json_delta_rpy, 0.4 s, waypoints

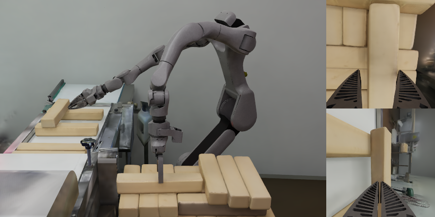R 785 -467 125, 83 -30 -47, 44 -16 88, 5. L 521 416 84, 2 9 -100, 28 95 9, 101. Camera 977 1682 876, -33 -88 -34, -94 35 0

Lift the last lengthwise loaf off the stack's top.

{"right": {"position": {"x": -3.5, "y": 0.9, "z": 3.8}, "rotation": {"roll": 0.0, "pitch": 0.1, "yaw": 0.0}, "grip": 0.05}, "left": {"position": {"x": 1.4, "y": -1.0, "z": 3.1}, "rotation": {"roll": -0.7, "pitch": 0.3, "yaw": -0.1}}}
